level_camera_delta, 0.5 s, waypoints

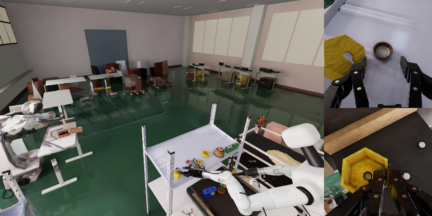R 746 1313 1187, -79 53 32, -59 -51 -63, 4. L 176 1082 1030, -69 44 58, 62 -6 79, 52. Camera 1421, 0 42 91, 100 0 0

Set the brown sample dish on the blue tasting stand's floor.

R499501503500500500496 L487511510499500500499
